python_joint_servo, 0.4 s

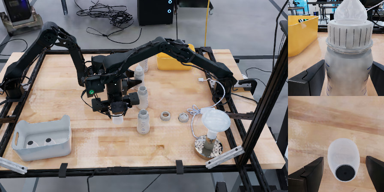R joints 18 145 128 -73 -1 -83, -139 7 38, 0 -1 -100, -22 98 -1, 49. L joints 9 137 55 76 1 1, 70 -84 59, 12 -99 -11, -99 -12 0, 46. Camera -873 -73 813, 74 -3 -68, -3 -100 1
right.servo_j([0.311, 2.532, 2.237, -1.277, -0.010, -1.456])
right.gripper.move(0.049)
left.servo_j([0.150, 2.399, 0.965, 1.325, 0.019, 0.023])
left.gripper.move(0.046)

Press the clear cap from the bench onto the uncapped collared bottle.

right.servo_j([0.312, 2.533, 2.212, -1.251, -0.008, -1.455])
right.gripper.move(0.050)
left.gripper.move(0.001)
